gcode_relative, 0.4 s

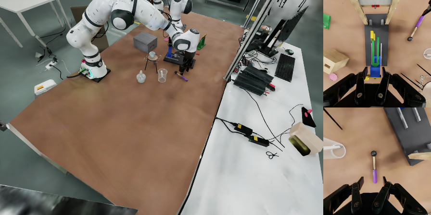R 645 -196 72, -1 1 -100, 34 94 1, 66. L 415 9 150, 1 0 -100, 14 -99 0, 52. Camera 860 -1147 876, -22 54 -81, 89 46 7

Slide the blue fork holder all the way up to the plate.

T1 G91 G1 X1.9 Y0.5 Z-2.6 A0.2 B-0.2 C0.9 S65.8
T2 G91 G1 X0.3 Y0.3 Z0.0 A0.0 B0.0 C0.0 S52.5
